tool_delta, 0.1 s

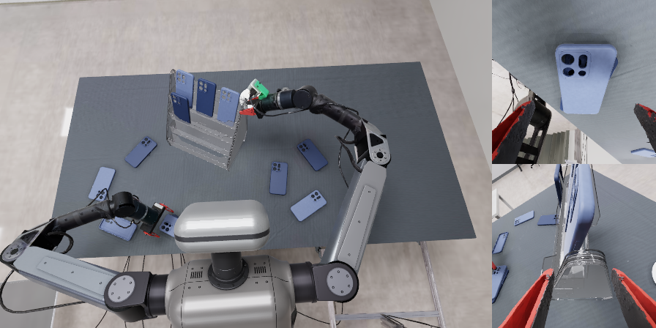R -9 852 506, -82 55 18, 39 31 87, 51. L -327 1056 111, 31 94 -14, 43 0 90, 97. Camera 1141, -1 95 32, 100 1 0

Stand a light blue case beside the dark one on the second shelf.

R500500500500500500487 L502501506499500502501
